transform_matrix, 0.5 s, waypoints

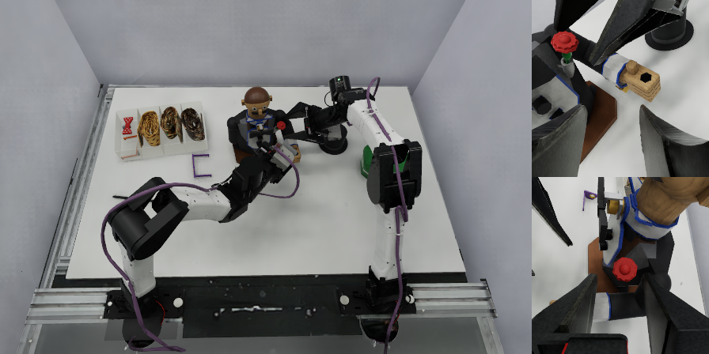R 469 -83 151, 17 71 -69, 94 9 33, 53. L 381 -53 136, 81 -57 -12, -58 -77 -28, 49. Camera -170 17 962, 50 -3 -87, -2 -100 3
right matrix: -0.300 0.939 0.171 0.469 0.701 0.095 0.707 -0.083 0.648 0.332 -0.686 0.151; gripper: 0.053
left matrix: -0.062 -0.580 0.812 0.381 -0.297 -0.766 -0.570 -0.053 0.953 -0.276 -0.125 0.136; gripper: 0.049

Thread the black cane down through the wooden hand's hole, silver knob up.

right matrix: -0.322 0.928 0.187 0.465 0.683 0.091 0.724 -0.097 0.655 0.361 -0.664 0.181
left matrix: -0.064 -0.576 0.815 0.381 -0.297 -0.769 -0.566 -0.052 0.953 -0.278 -0.122 0.137; gripper: 0.050
